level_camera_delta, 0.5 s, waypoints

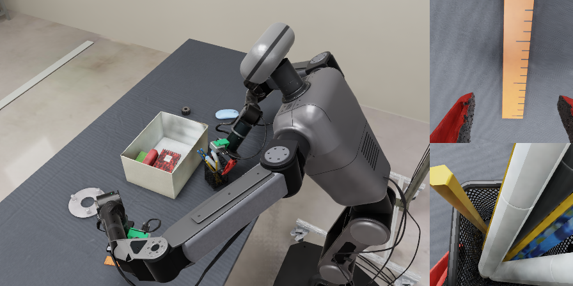R 17 1037 965, -53 78 -34, -55 -1 84, 75. L -283 1043 612, 0 100 -1, -16 -1 -99, 55. Camera 1127, 0 69 72, 100 0 0

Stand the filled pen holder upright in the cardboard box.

R492384515499504501459 L500500500500500500501
